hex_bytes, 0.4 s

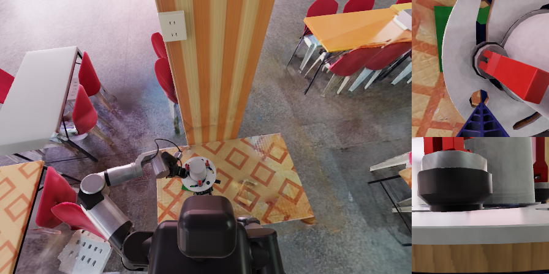R -64 1121 336, -31 -38 87, 94 1 34, 38. L -148 1061 318, 31 95 11, 94 -28 -20, 0. Camera 1314, -2 88 48, 100 2 0

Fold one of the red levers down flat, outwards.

7FE80274B8C07F88499FA8268186D880980E765FFF
